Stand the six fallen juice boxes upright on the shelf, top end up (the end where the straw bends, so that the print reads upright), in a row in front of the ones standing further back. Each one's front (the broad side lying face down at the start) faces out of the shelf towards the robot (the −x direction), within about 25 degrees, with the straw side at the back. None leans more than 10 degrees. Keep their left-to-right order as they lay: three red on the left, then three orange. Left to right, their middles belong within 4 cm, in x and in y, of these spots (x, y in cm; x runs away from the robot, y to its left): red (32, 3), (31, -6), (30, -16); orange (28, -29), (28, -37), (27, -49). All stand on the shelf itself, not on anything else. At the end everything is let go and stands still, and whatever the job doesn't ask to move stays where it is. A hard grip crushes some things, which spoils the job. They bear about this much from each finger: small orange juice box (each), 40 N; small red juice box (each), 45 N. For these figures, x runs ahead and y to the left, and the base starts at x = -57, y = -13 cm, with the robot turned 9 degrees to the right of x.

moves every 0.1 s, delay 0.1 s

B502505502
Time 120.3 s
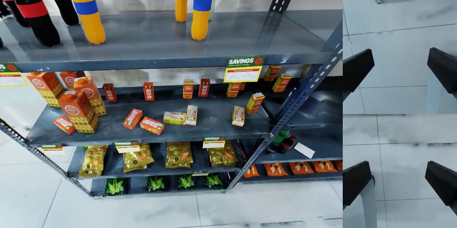C547 R600744262500597523600499502087e605630165 L393744248497597524600503499088e389624153 E500548

R503498504 B503510506
R503498504 L501501499 B504514510
R502498502 B505517510
R501499501 B506518512
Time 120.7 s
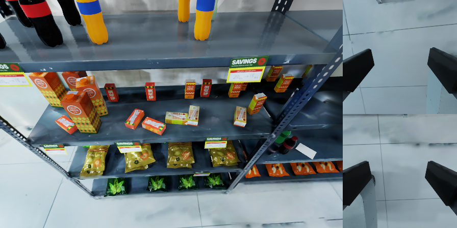C547 R599745258500597523600499501087e603631161 L392745246498597524600503498088e388625150 E500548

B506518513
B506518513
B506518513
B506519513
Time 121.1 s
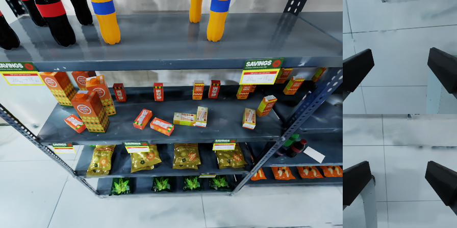C548 R602747262500597523600499503087e609633165 L395747244497597524600503501088e394626149 E500548

B506519513
B506519513
B506518513
B506518513
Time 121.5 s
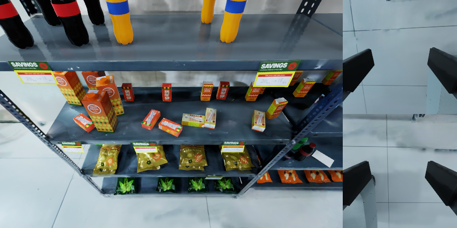C546 R603744266500597523600499503087e609630169 L396744249497597524600503500088e394624154 E500548

B506518513
B506518512
B506518512
B506518513
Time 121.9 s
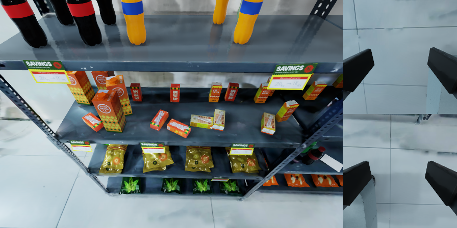C548 R603745264500597523600499504087e611631167 L397745245497597524600503502088e396625149 E500548

B506518513
B506518513
B506519513
B506519513
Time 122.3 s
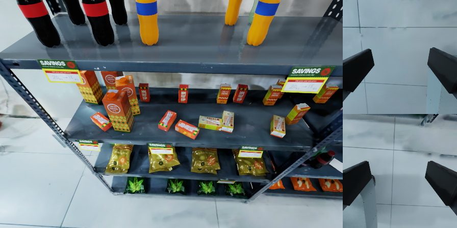C548 R601750258500597523600499504087e608636161 L394750240497597524600503501088e393630145 E500548

B506519513
B506518513
B506518512
B506518512
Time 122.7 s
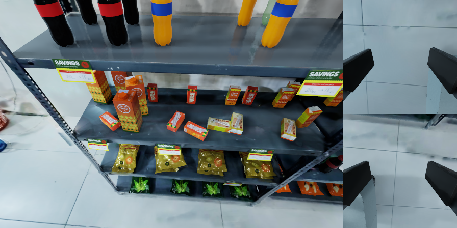C548 R601747267500597523600499504087e608633170 L394747248497597524600503501088e393626153 E500548

B506518513
B506518513
B506518513
B506518513
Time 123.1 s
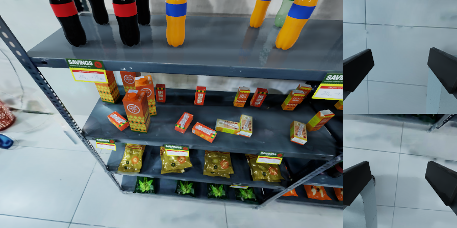C547 R599750260500597523600499502087e604636162 L392750246498597524600503499088e389630150 E500548

B506518513
B506518513
B506518513
B506518513
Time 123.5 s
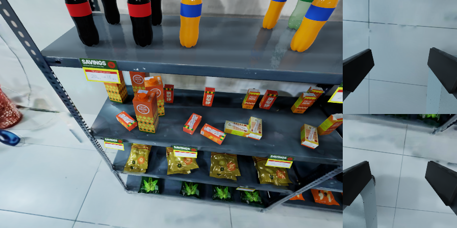C548 R602743258500597523600499503087e609630160 L395743240497597524600503501088e393623145 E500548

B506518513
B506518513
B506518512
B506518512
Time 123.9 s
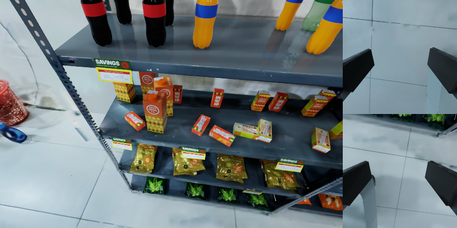C548 R606742260500597523600499503087e612628162 L399742242497597524600503501088e397622147 E500548

B506518513
B506518513
B506518513
B506518513
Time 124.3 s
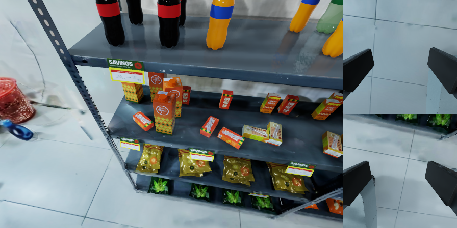C548 R599746265500597523600499503087e605632168 L392746247497597524600503501088e390626152 E500548

B506518513
B506518513
B506518513
B506518512
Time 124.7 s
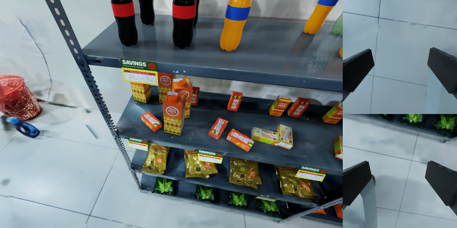C548 R601746264500597523600499503087e608633167 L394746246497597524600503501088e393626151 E500548

B507518512
B507518513
B507518513
B506518513
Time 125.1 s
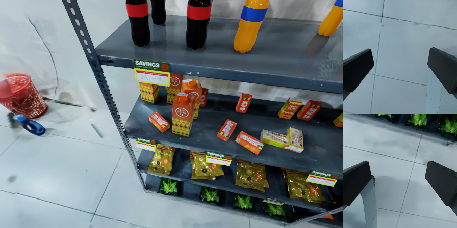C548 R600747262500597523600499502087e606633164 L393747246497597524600503500088e391627151 E500548

B506518513
B506518513
B506518513
B506518513
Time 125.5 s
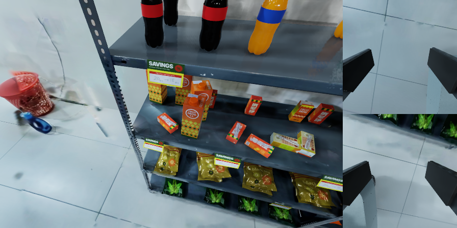C549 R598750262500597523600499503087e605636164 L391750244497597524600503501088e390629149 E500548

B506518513
B505519513
B505519512
B505519512
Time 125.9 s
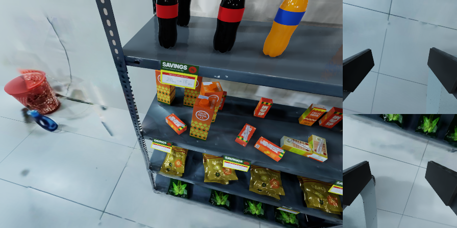C548 R603746261500597523600499502087e608632164 L396746245497597524600503500088e393626150 E500548

B505518513
B504518513
B504518513
B504519513
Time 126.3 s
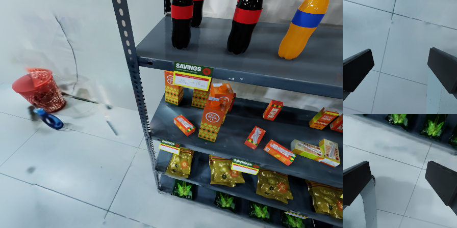C548 R601745262500597523600499503087e607631164 L394745245497597524600503500088e391625150 E500548

B504519513
B504519513
B504519513
B504519513
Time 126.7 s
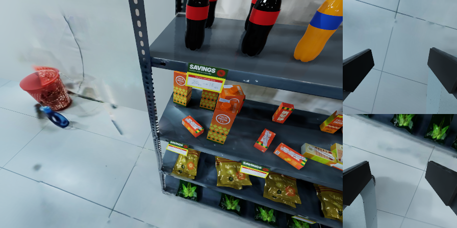C548 R602749259500597523600499503087e608635162 L395749242497597524600503501088e393629147 E500548

B504519513
B504519513
B504518512
B503514509
